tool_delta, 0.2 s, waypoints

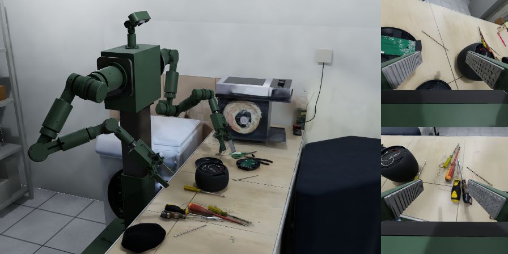R -87 784 1480, 69 72 -5, -16 8 -98, 85. L 201 808 1840, 27 71 -65, -57 -42 -70, 85. Camera 920, 0 34 94, 100 0 0

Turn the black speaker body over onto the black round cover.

R483469496510500497500 L501500500500500500500
